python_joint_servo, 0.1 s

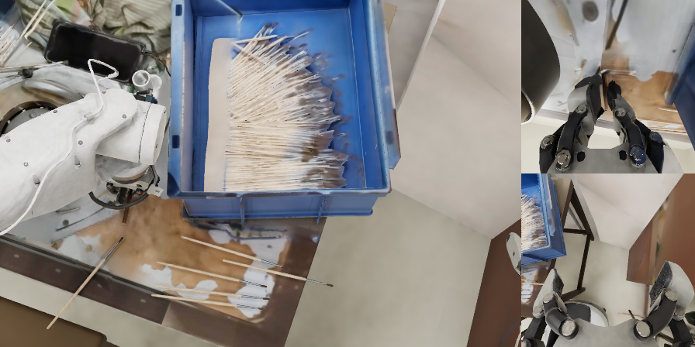R joints -68 -40 80 -134 -50 31 76, 455 -249 290, 79 11 -60, 14 -99 1, 120. L joints 28 -45 -16 -79 16 43 -75, 421 325 26, -4 13 -99, 18 -97 -14, 5. Camera 179 22 1008, 32 11 -94, 33 -95 0
right.servo_j([-1.180, -0.706, 1.398, -2.345, -0.869, 0.539, 1.325])
right.gripper.move(0.120)
left.servo_j([0.494, -0.778, -0.280, -1.384, 0.286, 0.745, -1.314])
left.gripper.move(0.005)

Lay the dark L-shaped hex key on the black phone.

left.servo_j([0.423, -0.737, -0.268, -1.452, 0.319, 0.731, -1.377])
left.gripper.move(0.000)
